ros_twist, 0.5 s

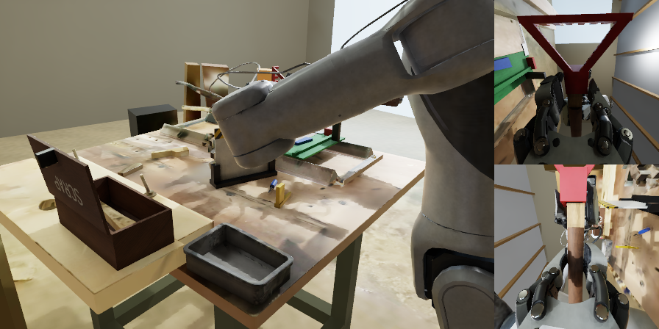R 403 -114 239, 43 90 1, 1 1 -100, 26. L 481 -93 243, 31 -95 0, -1 -1 100, 35. Camera -155 789 427, 64 -67 -37, -73 -69 0

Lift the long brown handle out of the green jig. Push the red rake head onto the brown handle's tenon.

right_twist: {linear: {x: -0.003, y: 0.002, z: -0.001}, angular: {x: 0.00, y: 0.00, z: 0.01}}
right_gripper: {position: 0.000}
left_twist: {linear: {x: 0.000, y: 0.001, z: 0.001}, angular: {x: -0.01, y: -0.08, z: 0.01}}
left_gripper: {position: 0.000}
